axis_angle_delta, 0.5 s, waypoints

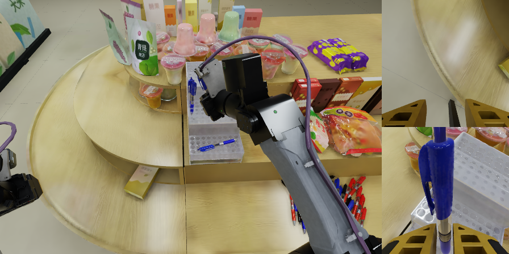R 429 -64 410, 82 29 -50, 46 -85 25, 10. L 222 394 306, 43 22 -87, 46 -89 1, 30. Camera 2 0 777, 66 -2 -75, -4 -100 -1

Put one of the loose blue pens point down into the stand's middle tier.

right position: 5.8 -3.0 4.4; rotation: 0.78 -0.49 -0.40 26.3; gripper: 0.3
left position: 0.0 0.0 0.0; gripper: 3.0
